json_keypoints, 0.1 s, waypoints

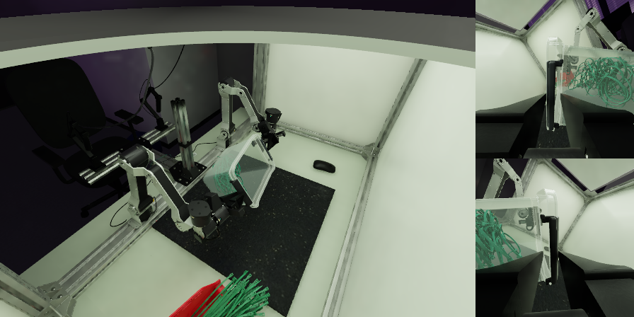R 358 -115 209, 15 99 0, 86 -13 49, 26. L 315 158 210, 31 -95 0, -82 -26 -52, 24. Camera 632 -569 820, -41 65 -64, 85 53 0
{"right": {"points": [340.4, -233.3, 209.4, 338.3, -111.8, 197.7, 377.6, -117.5, 220.1]}, "left": {"points": [278.4, 272.7, 210.9, 297.0, 152.7, 198.9, 333.1, 164.1, 221.8]}}

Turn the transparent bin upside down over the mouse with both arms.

{"right": {"points": [338.7, -228.5, 211.7, 344.6, -108.2, 209.0, 363.9, -110.7, 213.4]}, "left": {"points": [278.1, 268.3, 211.6, 303.4, 150.6, 208.8, 322.1, 156.2, 213.3]}}
